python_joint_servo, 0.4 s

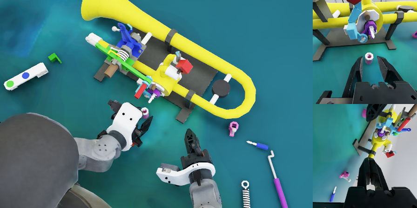R joints -34 -77 80 -21 -38 26 -26, 280 -140 70, 80 51 -31, 9 41 91, 0. L joints -23 15 -51 -10 -40 26 52, 295 -19 30, 86 -19 -48, -22 -98 0, 34. Camera 6 -175 949, 33 14 -93, 40 -92 0
right.servo_j([-0.586, -1.336, 1.400, -0.360, -0.665, 0.460, -0.456])
right.gripper.move(0.000)
left.servo_j([-0.397, 0.260, -0.883, -0.179, -0.695, 0.457, 0.907])
left.gripper.move(0.034)

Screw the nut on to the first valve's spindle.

left.servo_j([-0.404, 0.258, -0.871, -0.154, -0.698, 0.443, 0.887])
left.gripper.move(0.000)
